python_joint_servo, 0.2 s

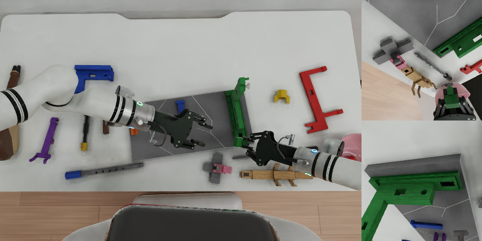R joints -16 113 -80 -91 79 82 68, 244 -157 129, 35 73 -58, -93 21 -29, 14. L joints -54 -82 161 71 16 45 -222, 256 -37 210, -19 -85 -49, 85 -39 35, 39. Camera 145 3 861, 22 1 -98, -2 -100 -2
right.servo_j([-0.271, 1.964, -1.394, -1.586, 1.374, 1.424, 1.181])
right.gripper.move(0.014)
left.servo_j([-0.936, -1.437, 2.814, 1.241, 0.278, 0.791, -3.866])
left.gripper.move(0.039)

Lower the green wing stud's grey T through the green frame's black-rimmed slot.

right.servo_j([-0.296, 1.966, -1.410, -1.563, 1.425, 1.410, 1.194])
right.gripper.move(0.000)
left.servo_j([-0.937, -1.449, 2.778, 1.239, 0.331, 0.801, -3.973])
left.gripper.move(0.038)
